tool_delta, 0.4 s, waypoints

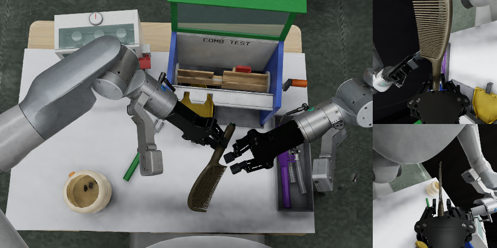R 94 735 87, -88 25 -41, -45 -71 55, 25. L 65 772 131, 74 53 -41, -60 80 -5, 18. Camera 1036, 0 98 22, 100 0 0

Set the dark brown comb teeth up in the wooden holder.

R501500535498500500501 L500500500500500500482
